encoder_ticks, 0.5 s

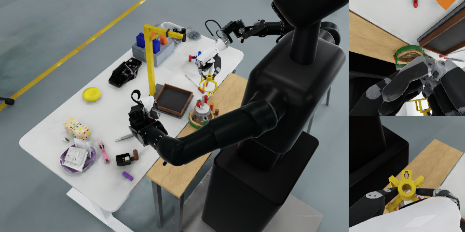R joints 47 -32 39 88 -90 34 14, 329 -37 249, -56 57 -60, 71 70 1, 25, tips -15 121 192, -16 173 200, -26 128 150, -48 134 143, -69 139 137. L joints -51 44 -18 -66 97 -5 -31, 421 196 158, -35 -62 -70, 80 -59 11, 21, tips 57 134 191, 60 178 201, 60 135 146, 80 139 136, 101 145 128. Camera -145 775 1143, 40 -48 -78, -77 -64 0
2580,1681,2494,3054,1027,2434,2202,25,-15,121,192,-16,173,200,-26,128,150,-48,134,143,-69,139,137,1470,2549,1848,1295,3153,1988,1694,21,57,134,191,60,178,201,60,135,146,80,139,136,101,145,128

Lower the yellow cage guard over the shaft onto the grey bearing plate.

2605,1734,2473,3028,1006,2436,2210,0,-15,121,192,-16,173,200,-26,128,150,-48,134,143,-69,139,137,1470,2549,1848,1295,3153,1988,1694,24,57,134,191,60,178,201,60,135,146,80,139,136,101,145,128
